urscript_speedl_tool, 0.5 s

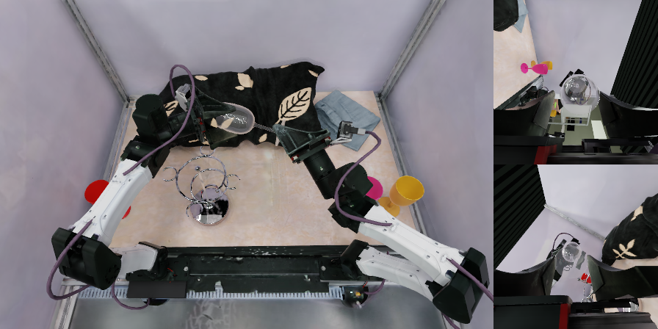R 67 546 408, -46 -34 82, 18 87 46, 67. L -59 553 446, 92 4 39, 2 -100 5, 88. Camera 959, -3 87 50, 100 3 0

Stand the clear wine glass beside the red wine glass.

speedl(in_tool([0.000, 0.000, 0.000, 0.00, 0.00, 0.00]), a=5) # right
rq_move(114) # right
speedl(in_tool([-0.001, -0.002, 0.005, 0.01, -0.01, 0.00]), a=5) # left
rq_move(0) # left
